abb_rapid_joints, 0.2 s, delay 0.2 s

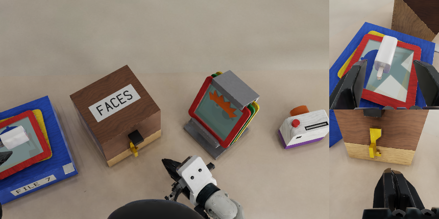R joints -7 -20 22 -25 12 28 16, 282 7 56, 63 71 -31, 75 -66 2, 0. L joints -2 74 25 22 -37 18 -76, 267 332 136, 66 -55 -50, -64 -77 0, 56. Camera -3 -3 859, 45 3 -89, 7 -100 1
T_ROB_R: MoveAbsJ [-7.4,-19.8,22.2,-25.1,12.1,28.3,16.3], vmax, fine, tool0;
T_ROB_R: g_MoveTo 0.0;
T_ROB_L: MoveAbsJ [-1.9,74.1,25.4,22.3,-36.8,17.6,-76.0], vmax, fine, tool0;
T_ROB_L: g_MoveTo 55.7;

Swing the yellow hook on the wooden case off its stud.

T_ROB_R: MoveAbsJ [-7.7,-16.7,24.9,-20.6,11.0,22.8,16.1], vmax, fine, tool0;
T_ROB_L: MoveAbsJ [-2.0,74.2,25.1,22.8,-37.3,17.3,-75.8], vmax, fine, tool0;
T_ROB_L: g_MoveTo 55.1;
